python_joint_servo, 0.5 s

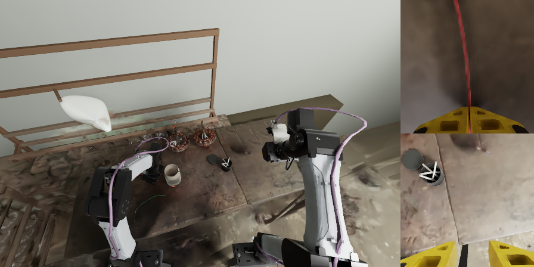R joints -12 77 99 -84 -6 -11, 275 -291 308, 47 1 -88, 1 -100 0, 23. L joints -11 111 69 -45 -12 -75, 352 217 11, 11 20 -97, 90 -43 1, 1. Camera -44 -8 817, 65 -4 -76, -7 -100 0
right.servo_j([-0.212, 1.351, 1.728, -1.470, -0.107, -0.196])
right.gripper.move(0.023)
left.servo_j([-0.190, 1.934, 1.207, -0.778, -0.215, -1.315])
left.gripper.move(0.001)

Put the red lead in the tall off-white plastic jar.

left.servo_j([-0.062, 1.924, 1.703, -1.256, 0.340, -1.307])
left.gripper.move(0.000)
